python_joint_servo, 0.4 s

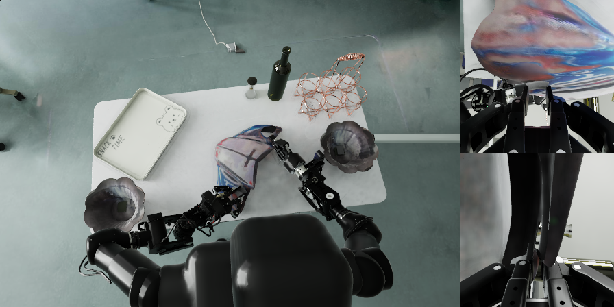R joints 18 -11 44 55 -52 5 23, 479 -147 66, 86 47 -20, 19 6 98, 10. L joints -28 31 -6 -111 132 -6 22, 266 8 96, 47 -72 -51, 83 56 -2, 26. Camera 74 49 1166, 31 -1 -95, -8 -100 -1
right.servo_j([0.322, -0.190, 0.769, 0.966, -0.914, 0.095, 0.395])
right.gripper.move(0.010)
left.servo_j([-0.490, 0.541, -0.106, -1.937, 2.306, -0.107, 0.377])
left.gripper.move(0.026)

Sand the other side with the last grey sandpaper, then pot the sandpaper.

right.servo_j([0.319, -0.190, 0.763, 0.956, -0.914, 0.099, 0.383])
right.gripper.move(0.000)
left.servo_j([-0.536, 0.493, -0.022, -1.977, 2.363, -0.182, 0.499])
left.gripper.move(0.000)
